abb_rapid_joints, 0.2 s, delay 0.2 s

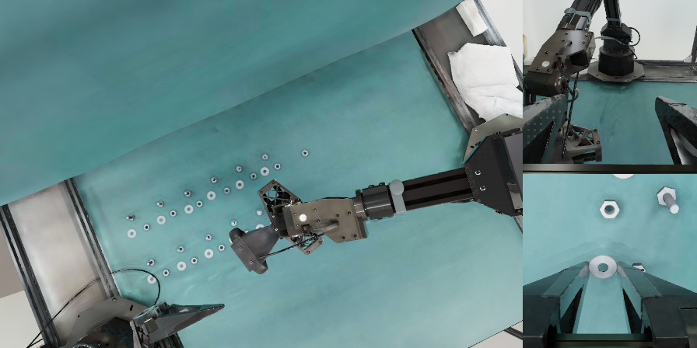R joints -12 38 -15 0 68 -24, 101 27 35, 0 -2 -100, 97 23 0, 19. L joints 1 -57 69 -2 -15 1, 8 183 307, 3 -100 3, -100 -3 1, 62. Camera 136 75 760, 10 -5 -99, -42 -91 0
T_ROB_R: MoveAbsJ [-12.0,38.1,-15.2,-0.3,68.2,-24.4], vmax, fine, tool0;
T_ROB_R: g_MoveTo 18.8;
T_ROB_L: MoveAbsJ [0.8,-56.7,69.4,-1.6,-14.6,1.1], vmax, fine, tool0;
T_ROB_L: g_MoveTo 62.4;

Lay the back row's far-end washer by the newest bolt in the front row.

T_ROB_R: MoveAbsJ [-11.5,39.9,-14.8,-0.4,65.4,-23.9], vmax, fine, tool0;
T_ROB_R: g_MoveTo 0.0;
